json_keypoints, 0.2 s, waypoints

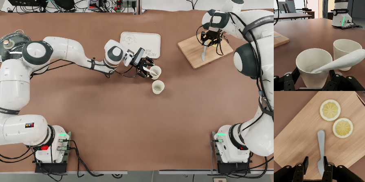R 619 -457 82, 0 6 -100, -31 -95 -5, 40. L 415 -90 52, -39 -84 -37, -91 42 0, 71. Camera -86 17 1037, 35 1 -94, 0 -100 -1
{"right": {"points": [619.7, -464.0, 201.8, 628.4, -428.7, 83.6, 609.9, -485.5, 80.4]}, "left": {"points": [462.6, 11.0, 96.7, 373.9, -70.6, 52.5, 456.5, -109.3, 52.4]}}

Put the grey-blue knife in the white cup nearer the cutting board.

{"right": {"points": [631.6, -471.9, 196.4, 639.3, -443.1, 76.4, 624.1, -500.9, 76.4]}, "left": {"points": [461.8, 12.0, 94.9, 391.4, -77.8, 49.7, 438.3, -99.7, 49.6]}}
